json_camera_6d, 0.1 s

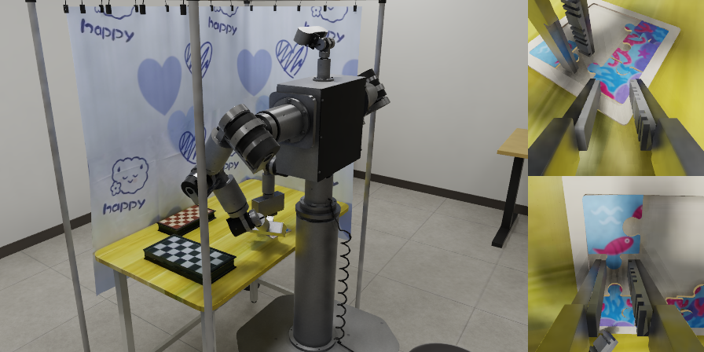R 17 225 1971, 0 94 34, 74 -22 63, 14. L 35 238 1924, 23 31 92, 96 10 -27, 20. Camera 901, 0 -94 -34
{"right": {"position": [0.017, 0.225, 1.971], "rotation": [-0.671, -0.253, 0.697, 0.741, -0.225, 0.632], "gripper": 0.014}, "left": {"position": [0.035, 0.238, 1.924], "rotation": [0.174, -0.945, 0.276, 0.958, 0.097, -0.270], "gripper": 0.020}}

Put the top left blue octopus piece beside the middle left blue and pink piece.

{"right": {"position": [0.017, 0.226, 1.971], "rotation": [-0.671, -0.253, 0.697, 0.741, -0.225, 0.632], "gripper": 0.005}, "left": {"position": [0.034, 0.241, 1.923], "rotation": [0.175, -0.942, 0.288, 0.959, 0.097, -0.268], "gripper": 0.020}}
